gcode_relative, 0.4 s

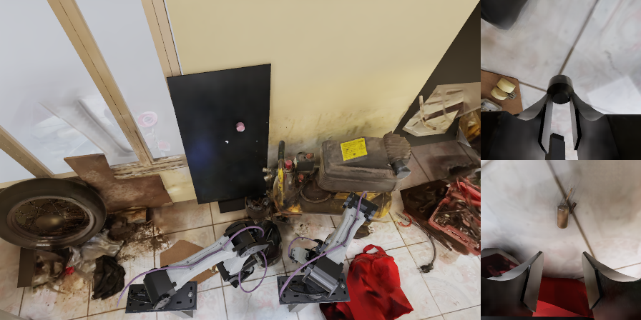R 139 -344 82, 5 18 -98, 95 -30 0, 51. L 116 13 85, 14 -22 -96, -84 -54 0, 22. Camera -148 -25 1443, 54 -1 -84, -5 -100 -2

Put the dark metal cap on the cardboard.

T1 G91 G1 X0.0 Y0.0 Z0.0 A0.0 B0.0 C0.0 S50.5
T2 G91 G1 X16.0 Y40.9 Z21.5 A-0.2 B0.0 C11.1 S0.0
